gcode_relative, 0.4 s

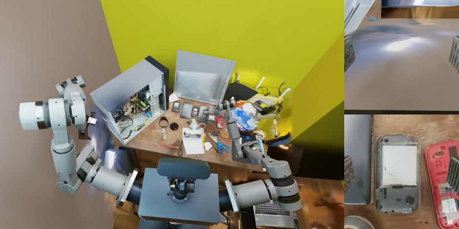R 591 -225 50, 41 -6 -91, -14 -99 1, 81. L 238 458 351, 0 0 -100, -100 0 0, 81. Camera -175 27 1210, 54 3 -84, 8 -100 1

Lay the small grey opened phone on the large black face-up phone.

T1 G91 G1 X-1.8 Y0.9 Z-11.0 A-0.1 B0.2 C-0.1 S73.0
